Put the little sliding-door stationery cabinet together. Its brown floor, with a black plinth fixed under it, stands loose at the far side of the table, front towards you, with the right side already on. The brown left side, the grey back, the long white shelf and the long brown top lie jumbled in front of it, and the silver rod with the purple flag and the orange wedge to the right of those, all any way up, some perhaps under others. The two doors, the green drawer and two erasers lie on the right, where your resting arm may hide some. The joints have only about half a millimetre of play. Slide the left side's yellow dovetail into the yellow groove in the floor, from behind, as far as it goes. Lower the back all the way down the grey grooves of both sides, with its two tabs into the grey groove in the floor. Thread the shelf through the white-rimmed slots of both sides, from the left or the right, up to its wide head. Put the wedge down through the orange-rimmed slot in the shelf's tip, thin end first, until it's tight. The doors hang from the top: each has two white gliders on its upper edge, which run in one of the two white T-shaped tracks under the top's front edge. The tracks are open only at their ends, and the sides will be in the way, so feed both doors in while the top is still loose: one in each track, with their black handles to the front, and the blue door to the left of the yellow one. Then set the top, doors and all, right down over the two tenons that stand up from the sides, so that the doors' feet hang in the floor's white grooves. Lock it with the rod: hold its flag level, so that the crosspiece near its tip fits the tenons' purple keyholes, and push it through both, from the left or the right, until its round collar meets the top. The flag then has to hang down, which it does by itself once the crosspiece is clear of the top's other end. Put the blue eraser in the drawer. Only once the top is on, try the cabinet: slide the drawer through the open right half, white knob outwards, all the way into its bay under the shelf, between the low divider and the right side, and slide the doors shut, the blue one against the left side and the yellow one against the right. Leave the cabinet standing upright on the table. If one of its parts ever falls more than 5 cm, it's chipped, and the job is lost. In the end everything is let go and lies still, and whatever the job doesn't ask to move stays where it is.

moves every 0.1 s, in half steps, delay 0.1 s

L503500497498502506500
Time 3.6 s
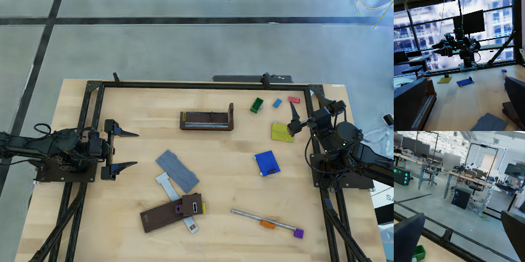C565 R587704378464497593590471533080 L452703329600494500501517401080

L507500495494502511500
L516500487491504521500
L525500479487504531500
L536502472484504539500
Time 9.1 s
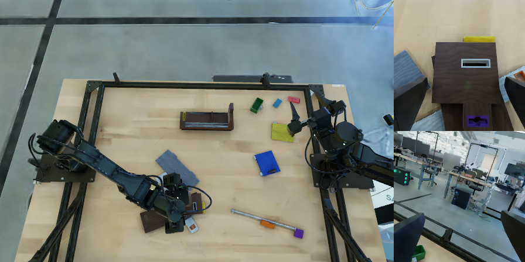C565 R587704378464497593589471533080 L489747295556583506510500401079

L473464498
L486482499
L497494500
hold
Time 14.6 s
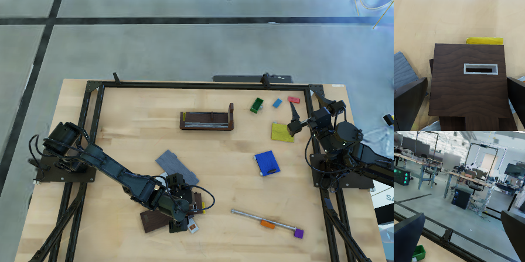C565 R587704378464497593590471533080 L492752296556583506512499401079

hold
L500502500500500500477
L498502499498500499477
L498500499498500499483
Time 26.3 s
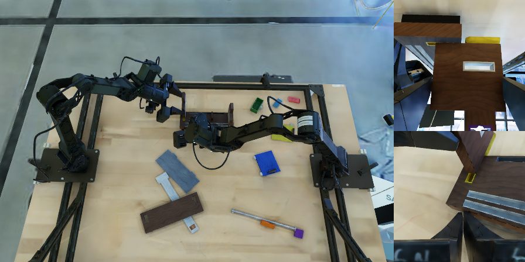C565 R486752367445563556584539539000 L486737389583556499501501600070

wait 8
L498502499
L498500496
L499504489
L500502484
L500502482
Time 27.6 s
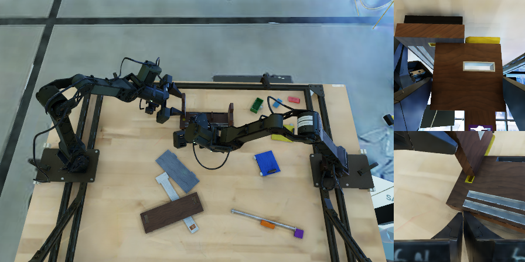C565 R486752367445563556584539539000 L486737387582557499501501600070

L498500483
L499500486
L500502490
L499500494
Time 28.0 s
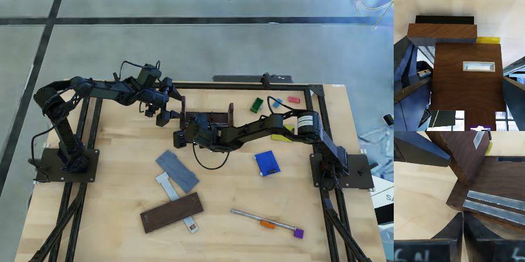C565 R486752367445563556584539539000 L486737384582557499501501600070

hold
hold
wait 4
L501502498500500500514
L500500500500500500510
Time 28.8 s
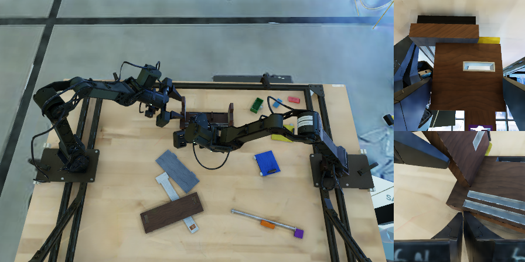C565 R486752367445563556584539539000 L486737384582557499501501600070

L500500500500500500508
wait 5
L500500497
L501500496
L500500487
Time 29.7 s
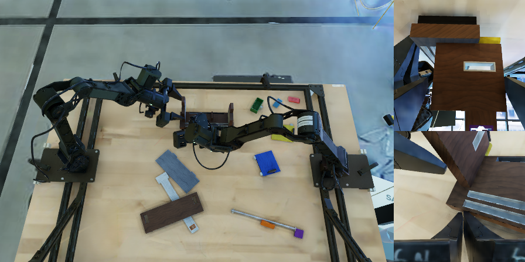C565 R486752367445563556584539539000 L486737384582557499501501600078

L498500480
L500500474
L499502473
L500502474
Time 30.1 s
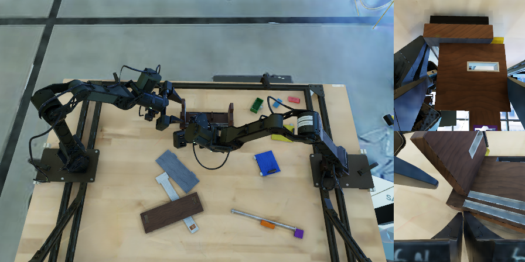C565 R486752367445563556584539539000 L486737380582557499501501600078

L499502479
L500500487
L499500492
L498500496
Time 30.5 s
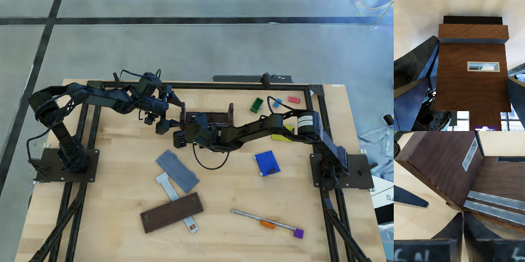C565 R486752367445563556584539539000 L485737377582557499501500600079

hold
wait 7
R499498494 L499500502
R499492489 L497498503
R500488482 L482486506
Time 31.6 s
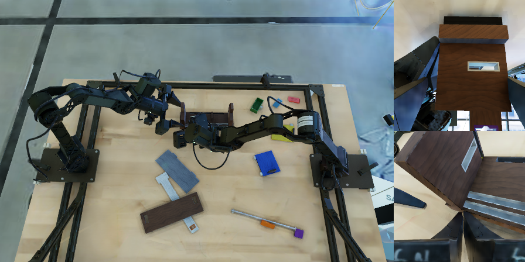C565 R486752367445563555584539539000 L485737376582557499501500600079

R499486476 L467474509
R499488479 L445462501503502503500
R501488483 L433452494506506505500
R500494490 L439460460517520511500
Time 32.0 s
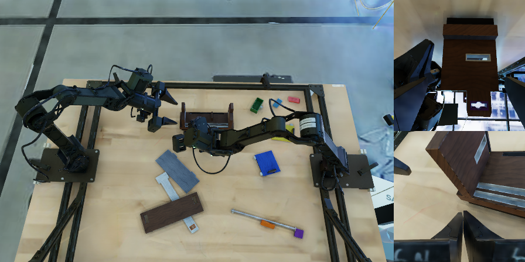C565 R485749362445563555583538539000 L477731376582558498502501600079

L453474431526534516500
L472492399538554520500
L479504384545564524500
L474508380549572522500
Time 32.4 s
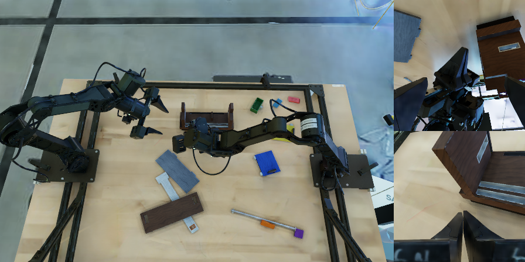C565 R485748362445562555583539539000 L469727364575566489525487596079

L465508388548574521500
L455506401546576520500
L454502408546578517500
L474500422544580516500
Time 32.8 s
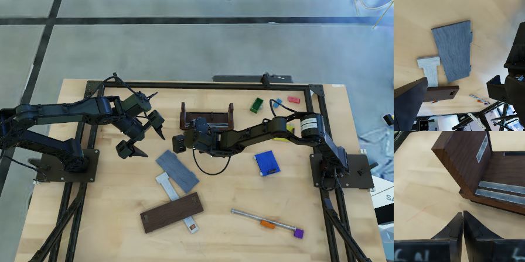C565 R485748362445562555583538539000 L461728338551583477577467555079

L496496432541580513500
L527496432540582512500
L547502430540582512500
L556510422538584510500
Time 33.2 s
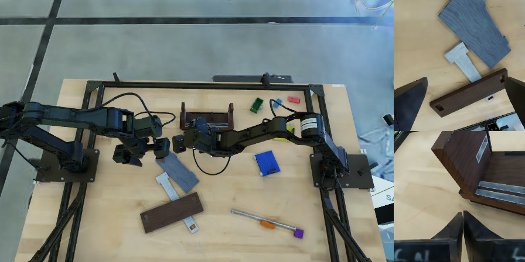C565 R485748362445562556584538539000 L462728323529593477595469494079

L553518417535584511500
L546526406534584509500
L540532401534584509500
L529536405529578508500
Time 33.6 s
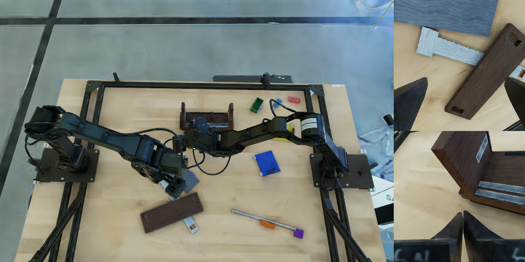C565 R485748362445562556584538539000 L471733305511599488575484436079

L521536411526570506500
L514528436519550505500
L507518457513532503500
L506506484506514502500
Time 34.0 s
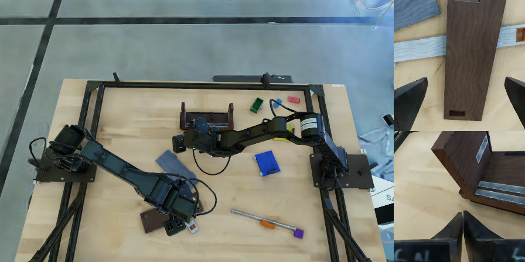C565 R485748362445562556584538539000 L475740290503600500541499409079

L503500497
L503498503
hold
hold
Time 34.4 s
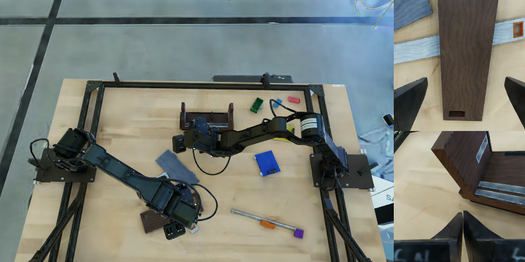C565 R486748362445562556584538539000 L475741289502600501537501407079

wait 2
L503512500
L504522501500500497500
L503542503
L503556503503500497500
L503556503
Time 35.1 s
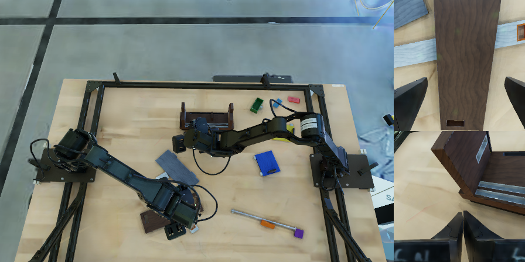C565 R486748362445562556584538539000 L476746289503600501537500407079

L503548503
L502530501
L500516500
L499506502
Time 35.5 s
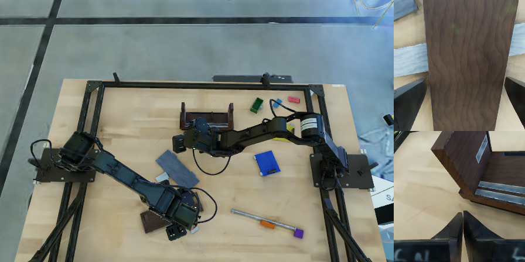C565 R486748362445562556584538539000 L476754289504600502537500407079

L497504500
L499502502502500501477
L500502500500500500477
L500502500500500500486
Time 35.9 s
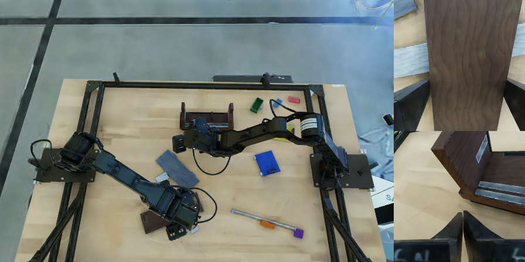C565 R486748362445562556584538539000 L476755289504600502537500407070

L499502502500500500487
L500500500500500500487
L500500500500500500487
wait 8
L500492500
L500484500
L496472499501512498490
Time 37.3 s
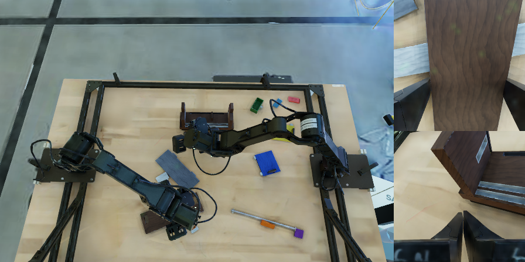C565 R486748362445562556584538539000 L476754289504600502537501407070

L491462495501522498490
L478470489503550500490
L465480486503572503490
L456492484503590503490
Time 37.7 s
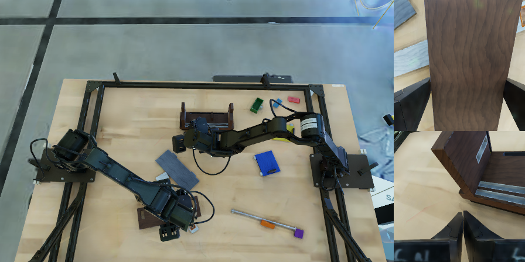C565 R485748362445562556584538539000 L473748288504600502514502401070

L452500486503594503490
L453506488503594503490
L453510488503590503490
L465516492502568501490
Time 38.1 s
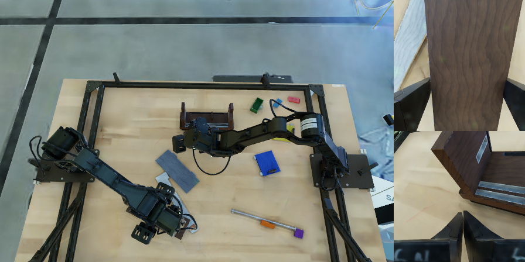C565 R485748362445562556584538539000 L464749286502600501451502413070

L475524495500548500490
L490522497500524500490
L497518497500508500490
L500508500
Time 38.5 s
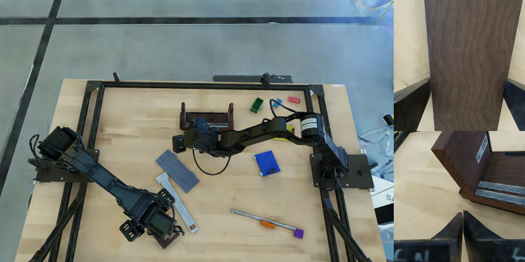C565 R485748362445562556584538539000 L459753285501600500428501431070

hold
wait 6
L501504498
L501506498
L498508499
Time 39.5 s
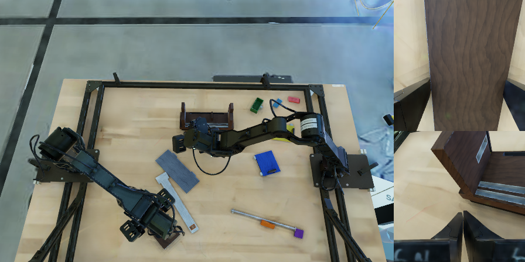C565 R485748362445562556584538539000 L459754285501600500428501431070

L497510500
L500510500
L500508500
L500506500
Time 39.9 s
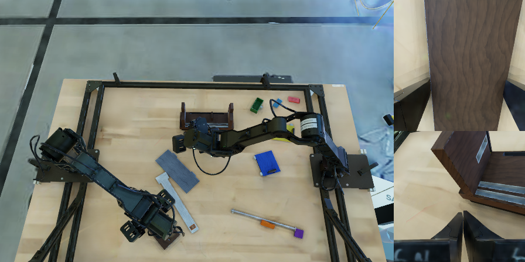C565 R485748362445562556584538539000 L459755285501600500428501431070

hold
hold
hold
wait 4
R503496484500496497500 L500500500499502502514
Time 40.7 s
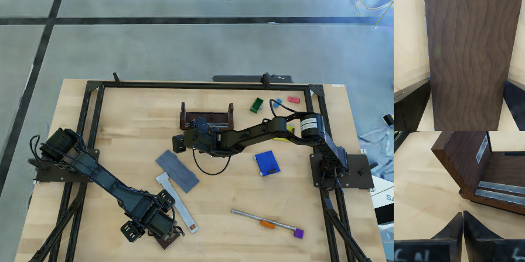C565 R485748362445562556584538539000 L459756285501600500428501431070

R504492470499490494500 L497500500499502502511
R515482435500478487500 L498500499500500500509
R524476408501468480500
R538470384502460476500
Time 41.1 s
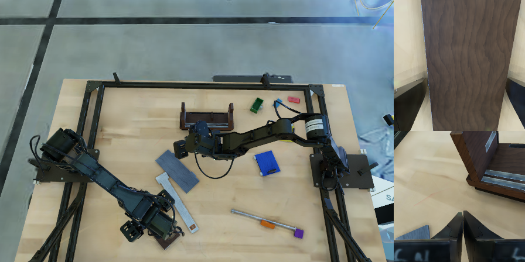C565 R487746353444566550581534547000 L459756285500600500428500431079

R550470376500456474500
R565470377502454473500
R572472383502454473500
R583474390502454473500 L503490500
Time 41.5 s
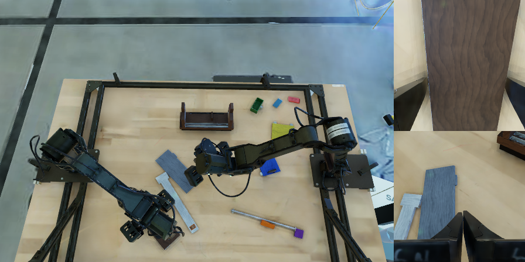C565 R498739329444576533568520570000 L459756285501600499428500431079

R591474396503454474500 L500486500
R601474405503452474500 L514470509
R609476411504452473500 L526458519
R618478426504452473500 L554456544501498498500
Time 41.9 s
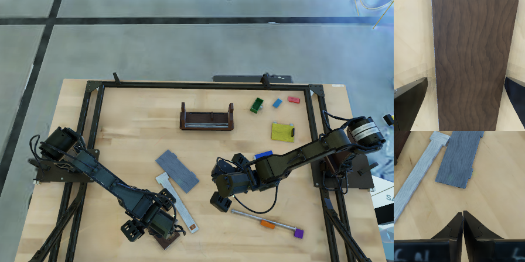C565 R517733308451585517544508589000 L461752285501600499428500431079

R623480435506452474500 L573462565
R617484449505454478500 L590472589503498500500
R610486461505458478500 L591480603
R579492477503472484500 L579488609
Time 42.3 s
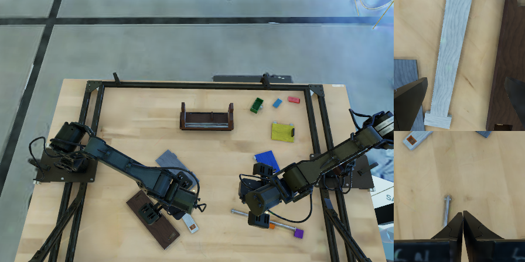C565 R540729296463593505514500599000 L476745300501600500429501430079

R551494488503482490500 L567488604502500501500
R524498496501492496500 L542494575
R508498499 L525496552
L511498522
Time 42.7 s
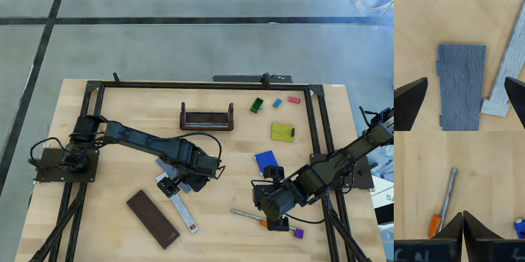C565 R550728294468595502503499600000 L488743318501600500429501429079

L503500505
hold
hold
hold
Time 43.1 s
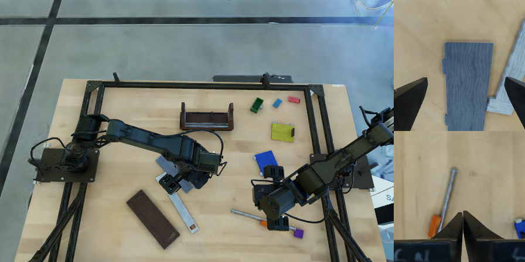C565 R550728294468595502503499600000 L489743319501600500429501430079

hold
L500510500502498501500
L500522500
L497542500
L497556497
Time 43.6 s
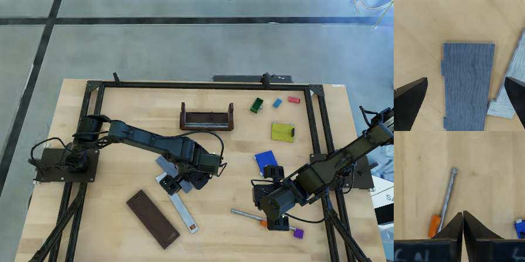C565 R550727294468595502503499600000 L489746319500600500429500429079

L496554499500500503500
L498544499
L500528500
L500516500
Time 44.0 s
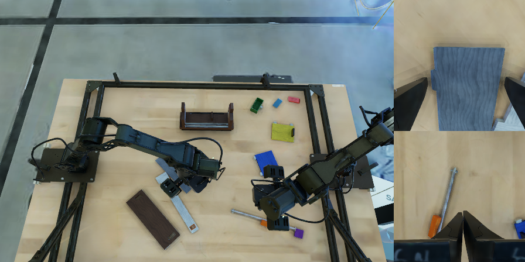C565 R550727294468595502503499600000 L488755319499600500429500429079

L500506500
L496504499
L497504500500498500479
L497504500500500500479
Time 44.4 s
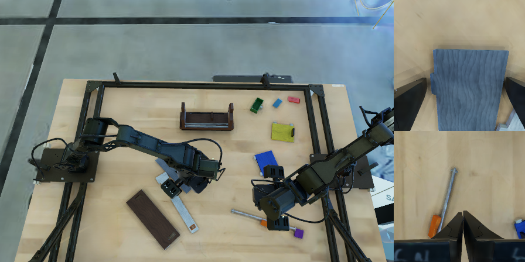C565 R550727294468595502503499600000 L488756319500600501429500429076

L497502500500500503486
L497502500500500503488
L500502500500500500488
L497502500500500500488
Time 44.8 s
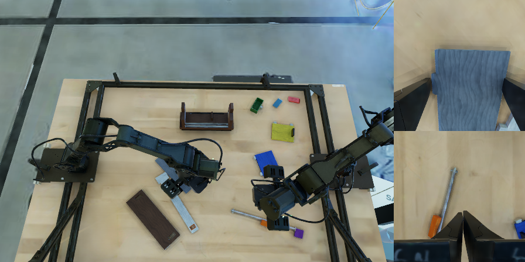C565 R550727294468595502503499600000 L488756319499600500430500429071

hold
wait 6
L500494500
L498488499
L500468503504510501490
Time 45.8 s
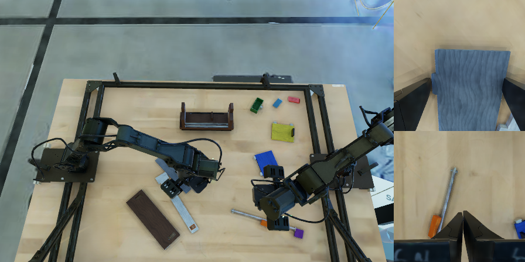C565 R550727294468595502503499600000 L488756319500600500430500429071

L499454507508520499490
L500446516518542500490
L498450522527560502490
L498458527533578507490
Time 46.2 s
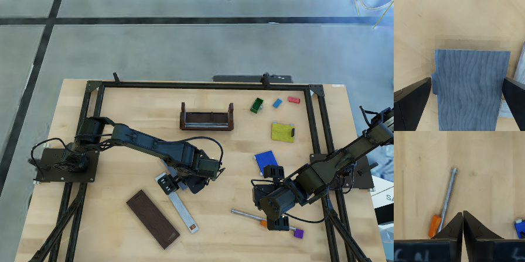C565 R550727294468595502503499600000 L487749321498600509417503445071

L500470531537584512490
L501484530539586516490
L503492528539584519490
L504496527539582525490
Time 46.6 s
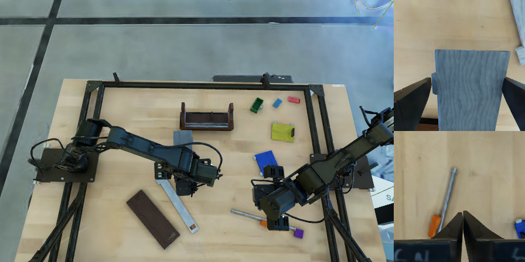C565 R550727294468595502503499600000 L487744327501595533400500501071

L505496525541580529490
L505494525541578531490
L506490521543576536490
L508486519542574540490
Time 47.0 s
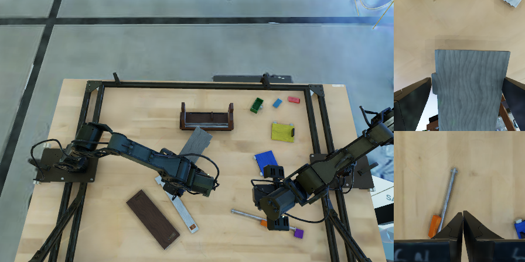C565 R550727294468595502503499600000 L487744332506584554419473551071

L508486519544572544490
L507484514543564543490
L508482509541556539490
L506486505528538528490
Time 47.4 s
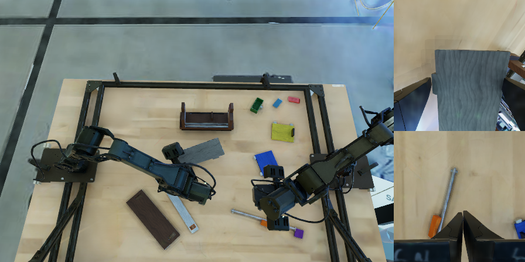C565 R550727294468595502503499600000 L488742335514569571464437568071

L505490504520524519490
L503492503509510508490
L501494498
L501496498
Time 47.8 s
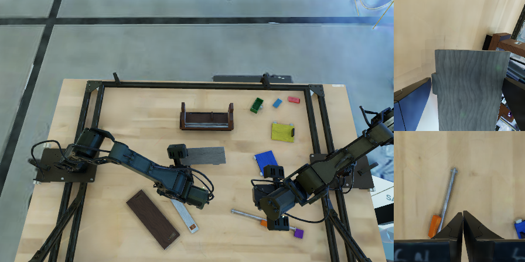C565 R550727294468595502503499600000 L489741336517562577483425564071

L503496500
L503496500
L501496498
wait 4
R489494501497502497520
R478488505495502493520
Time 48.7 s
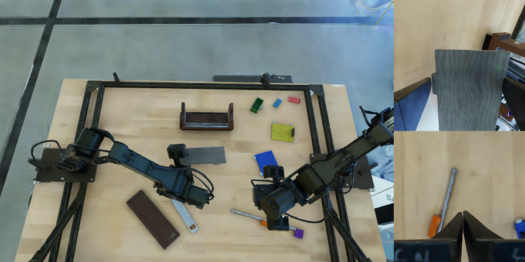C565 R549727294468595502503499600002 L489741336518562576482426565071

R453476516487502487515
R433468525481504482500
R412458544473506483500
R406452558469506485500
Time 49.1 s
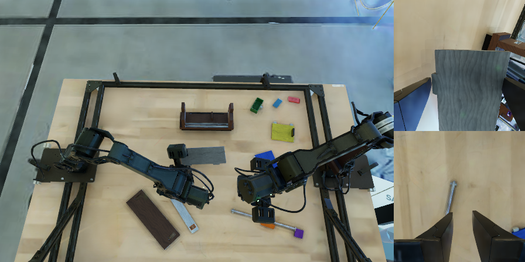C565 R538722298478597493507509599019 L489741336518562576482426565071

R407452576465506492500
R411454583464508496500
R423466594466508501500
R429476602466510503500
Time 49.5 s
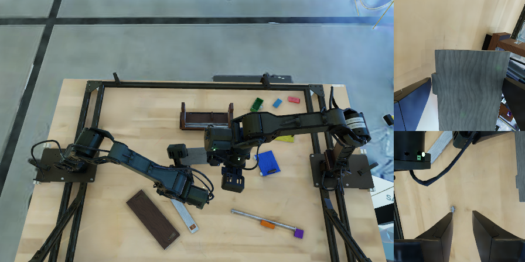C565 R520714313482594471514532594019 L489741336518562576482426565071

R439506605468510510500
R446528606471510513500
R458544598477508512500
R469546588480508512500
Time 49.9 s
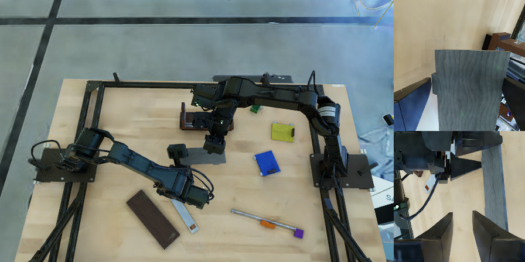C565 R508716334474584453518552583019 L489741336518562576482426565071

R482536560487506510500
R490524541491504508500
R496510517
R498506506
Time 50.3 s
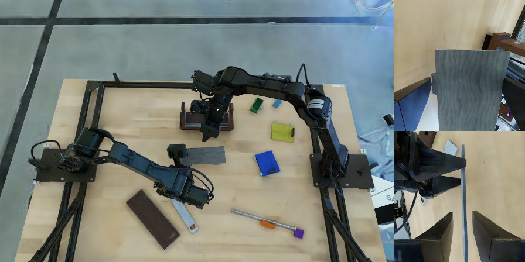C565 R505723345467578447518561577019 L489741336518562576482426565071

R500500500
hold
hold
hold
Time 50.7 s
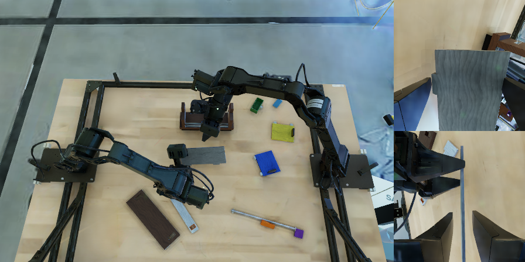C565 R504723346467577446517561577019 L489741336518562576482426565071

hold
R497510495
R492518488
R485532477
R480546471500498500500
R482544472
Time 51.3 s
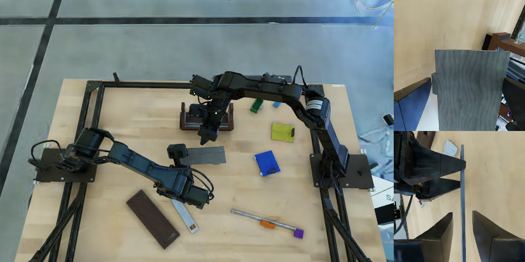C565 R503728343467577446517561577019 L489741336518562576482426565071

R483536476
R490522484
R496514492
R500506497
